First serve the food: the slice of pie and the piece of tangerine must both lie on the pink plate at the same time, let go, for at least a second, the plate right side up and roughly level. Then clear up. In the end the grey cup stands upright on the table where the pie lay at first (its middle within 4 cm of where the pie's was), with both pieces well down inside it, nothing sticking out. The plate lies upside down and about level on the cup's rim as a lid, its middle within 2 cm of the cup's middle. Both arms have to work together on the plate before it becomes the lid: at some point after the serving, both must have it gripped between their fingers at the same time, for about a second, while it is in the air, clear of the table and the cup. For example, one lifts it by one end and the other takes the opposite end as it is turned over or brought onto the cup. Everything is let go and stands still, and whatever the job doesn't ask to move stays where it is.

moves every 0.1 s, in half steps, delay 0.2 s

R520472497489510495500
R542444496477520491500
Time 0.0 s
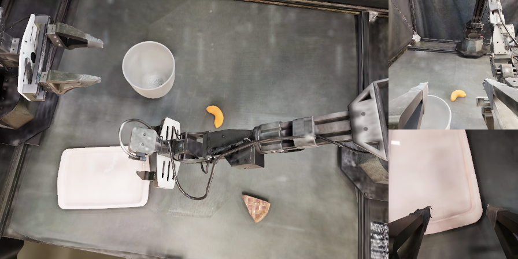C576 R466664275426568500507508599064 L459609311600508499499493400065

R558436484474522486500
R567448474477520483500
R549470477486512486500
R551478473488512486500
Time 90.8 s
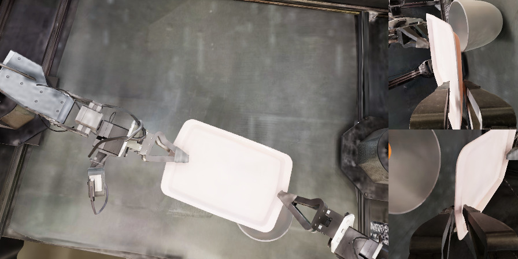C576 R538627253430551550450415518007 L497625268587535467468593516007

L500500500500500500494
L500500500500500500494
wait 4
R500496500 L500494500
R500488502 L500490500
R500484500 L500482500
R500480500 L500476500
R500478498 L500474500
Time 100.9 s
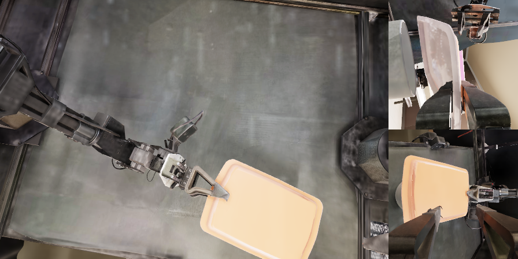C576 R563607234414551491449416517039 L517630252590477463479403509006

hold
hold
hold
hold
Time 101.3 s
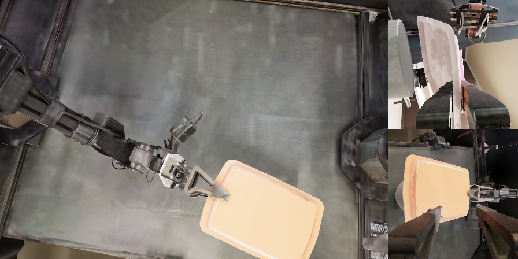C576 R563607234414551491449416517039 L517630252590477463479403509006

L499518510497500496495
L500530516495500493495
L503542518495500495495
L505544520
L508538517
L508536513
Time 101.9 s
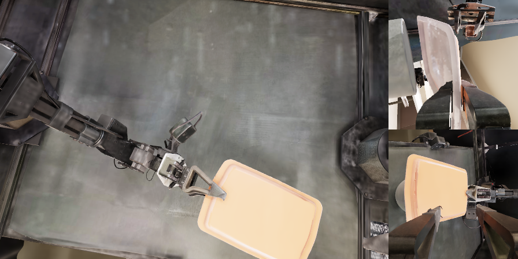C576 R563607234414551491449416517039 L516633253589472463474404511006

L508526511496498501495
L507524509
L507524509
L507528509
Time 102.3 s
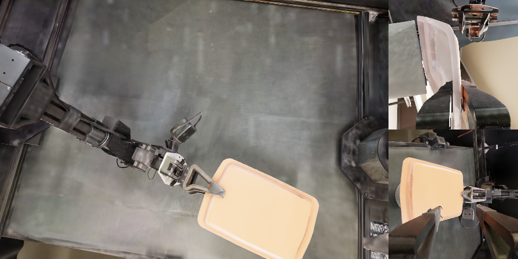C576 R563607234414551491449416517039 L516636254589471463474404511006

L507528507
L507524507
L507518507
L507512507
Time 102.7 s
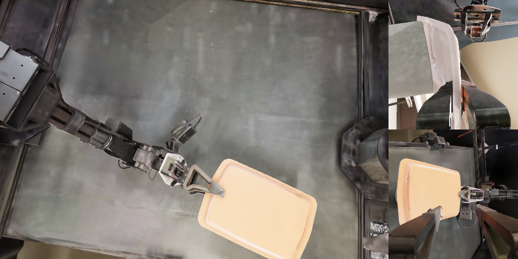C576 R563607234414551491449416517039 L516639254589471464474404511006

L507512507
L507512507
L505508509
L503508508
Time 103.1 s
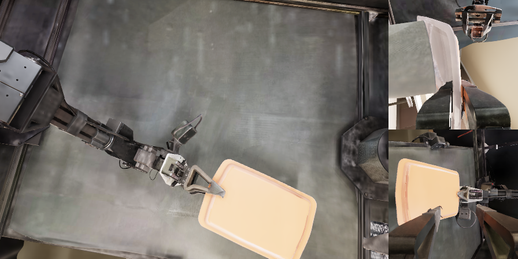C576 R563607234414551491449416517039 L516640254589471464474404512006

L503506504
L500504502
hold
hold
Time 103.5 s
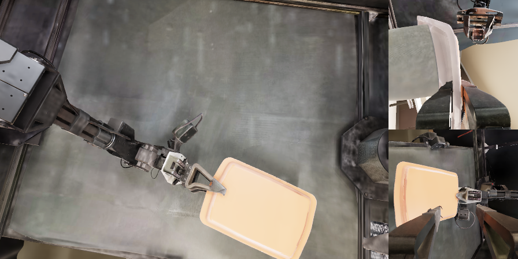C576 R563607234414551491449416517039 L517641255589472465474404512006

hold
L500500500500500500540
L500500500500500500540
L500500500500500500540
L500500500500500500527
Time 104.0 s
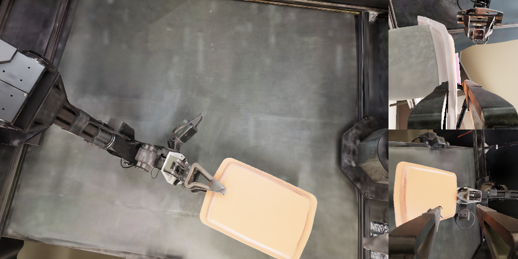C576 R563607234414551491449416517039 L517641255589472465474404512035

L500500500502500500514
L500500500502500500505
hold
hold
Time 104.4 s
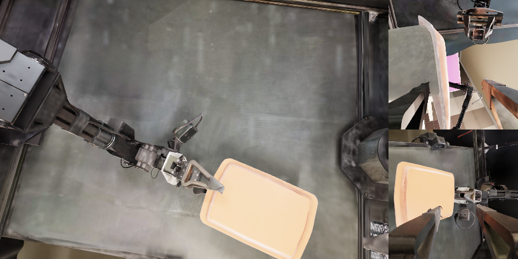C576 R563607234414551491449416517039 L517641255589472464474404512062

hold
L496504503
L494510503
L490514503
L488522504
L464518515
L443514522
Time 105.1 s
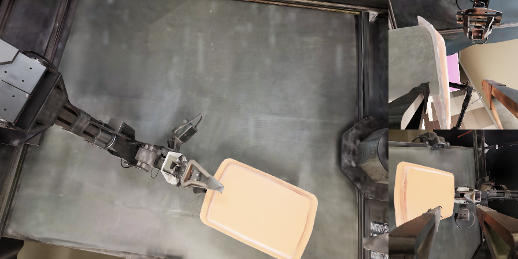C576 R563607234414551491449416517039 L516641255589471465473404512062

L443510524
L450496519
L458490518
L462492516
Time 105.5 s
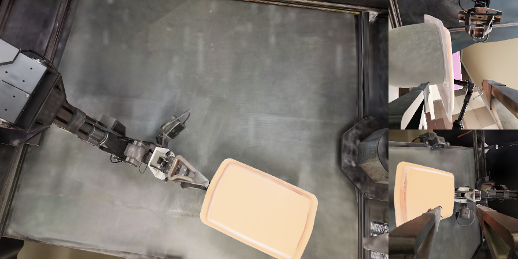C576 R563607234414551491449416517039 L508644258589472464475404511062

L467492513
L473494512
L477494511
L477496509
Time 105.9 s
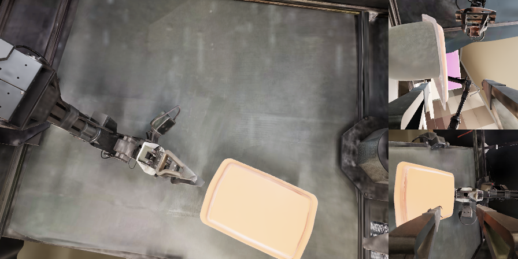C576 R563607234414551491449416517039 L503644261589472464474404511062

L477496509
L479496509
L483498506
L486496504
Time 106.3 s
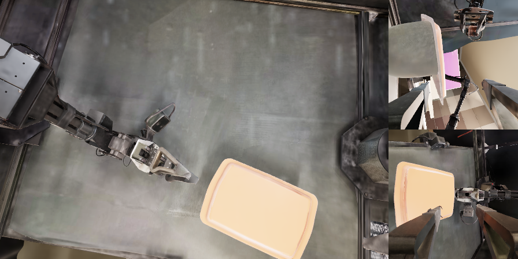C576 R563607234414551491449416517039 L500643262589472464474404511062

L490496503
L492496503
L494496503
L494498503
